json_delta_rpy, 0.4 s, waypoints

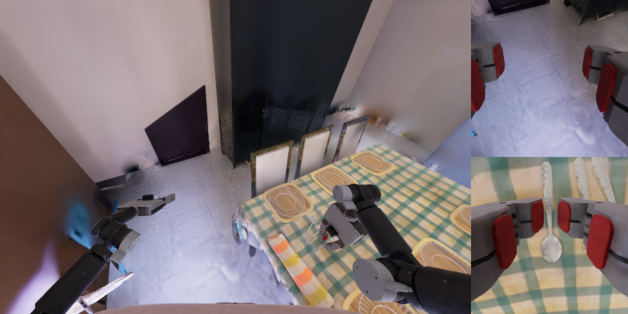R 412 -450 46, 1 0 -100, 96 27 1, 24. L 610 423 133, 73 2 -68, 3 -100 0, 106. Base. Camera 77 1 902, 76 1 -65, 1 -100 0

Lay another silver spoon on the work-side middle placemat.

{"right": {"position": {"x": 1.0, "y": -3.8, "z": -3.9}, "rotation": {"roll": -1.0, "pitch": 0.1, "yaw": 0.3}}, "left": {"position": {"x": 0.1, "y": -0.2, "z": -0.1}, "rotation": {"roll": 0.0, "pitch": 0.0, "yaw": -0.1}}}
